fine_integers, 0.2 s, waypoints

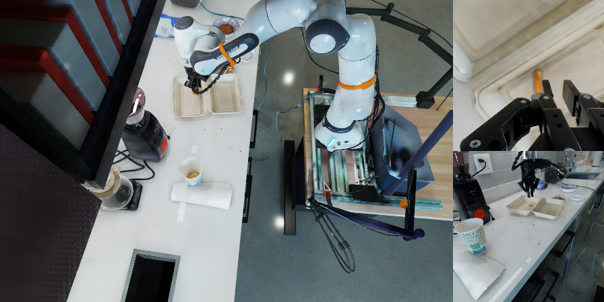R 625 -90 90, -3 -2 -100, 39 92 -3, 20. Camera 407 732 1114, 5 -45 -89, -100 -9 -1
62456,-8998,8985,-6213,-30531,449,2035

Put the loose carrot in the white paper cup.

63923,-10285,8305,-6100,-30801,57,2070
